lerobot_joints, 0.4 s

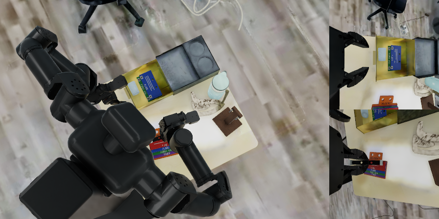R joints -28 -33 75 -114 -132 -10 -89, 191 -34 104, -21 3 -98, -42 -90 6, 16. L joints -42 76 -112 -123 75 4 39, 192 257 58, 36 -14 -92, -34 -94 1, 75. Camera 9 -213 1981, 14 14 -98, 69 -72 0
{"right_j1.pos": -27.5, "right_j2.pos": -32.7, "right_j3.pos": 75.1, "right_j4.pos": -113.7, "right_j5.pos": -132.0, "right_j6.pos": -9.6, "right_j7.pos": -89.1, "right_grip.pos": 15, "left_j1.pos": -42.0, "left_j2.pos": 75.8, "left_j3.pos": -112.0, "left_j4.pos": -122.7, "left_j5.pos": 74.8, "left_j6.pos": 4.0, "left_j7.pos": 39.3, "left_grip.pos": 71}

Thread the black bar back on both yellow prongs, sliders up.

{"right_j1.pos": -26.1, "right_j2.pos": -32.8, "right_j3.pos": 82.3, "right_j4.pos": -117.6, "right_j5.pos": -120.2, "right_j6.pos": -21.9, "right_j7.pos": -87.5, "right_grip.pos": 0, "left_j1.pos": -42.0, "left_j2.pos": 75.8, "left_j3.pos": -112.0, "left_j4.pos": -122.7, "left_j5.pos": 74.8, "left_j6.pos": 4.0, "left_j7.pos": 39.3, "left_grip.pos": 72}
